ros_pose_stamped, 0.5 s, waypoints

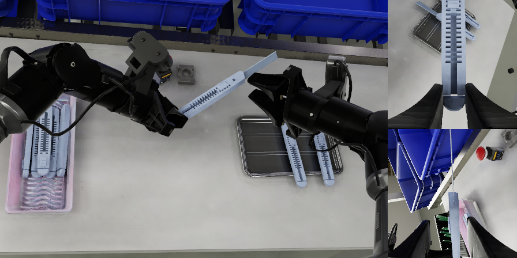R 374 -254 273, 68 60 -42, -28 -32 -90, 32. L 343 -119 234, 4 -76 -65, -82 -39 41, 21. Camera 5 0 875, 43 -20 -88, -10 -98 18
right_pose: {position: {x: 0.3738, y: -0.2539, z: 0.2734}, orientation: {x: -0.778, y: 0.325, z: -0.237, w: 0.482}}
right_gripper: {position: 0.0320}
left_pose: {position: {x: 0.3432, y: -0.1185, z: 0.2336}, orientation: {x: 0.806, y: -0.416, z: 0.211, w: 0.364}}
left_gripper: {position: 0.0209}

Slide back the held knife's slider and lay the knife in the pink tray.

right_pose: {position: {x: 0.4158, y: -0.2385, z: 0.2365}, orientation: {x: -0.778, y: 0.324, z: -0.237, w: 0.484}}
right_gripper: {position: 0.0312}
left_pose: {position: {x: 0.3438, y: -0.1183, z: 0.2329}, orientation: {x: 0.805, y: -0.418, z: 0.212, w: 0.363}}
left_gripper: {position: 0.0000}
